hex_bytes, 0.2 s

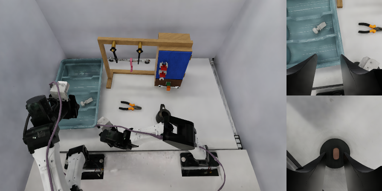R -177 912 292, -56 68 47, 65 0 76, 33. L -309 649 350, 8 50 86, 100 0 -9, 46. Camera 942, 1 85 53, 100 -1 0

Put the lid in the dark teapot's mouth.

800800800800800800A478008008008008008007F3
